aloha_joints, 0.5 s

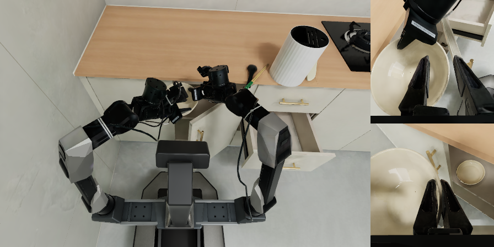R joints 33 109 -103 26 9 10, 390 -41 234, 60 61 -51, 58 -78 -25, 9. L joints -49 102 -102 29 -5 19, 275 -18 277, 51 -71 -48, -86 -44 -27, 33. Camera -165 0 836, 54 -2 -84, 0 -100 3
[-0.853, 1.780, -1.778, 0.508, -0.080, 0.337, 0.31, 0.571, 1.898, -1.798, 0.452, 0.154, 0.166, 0.09]

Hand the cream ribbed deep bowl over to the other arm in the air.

[-0.865, 1.775, -1.714, 0.435, -0.064, 0.330, 0.32, 0.570, 1.898, -1.798, 0.452, 0.154, 0.166, 0.00]
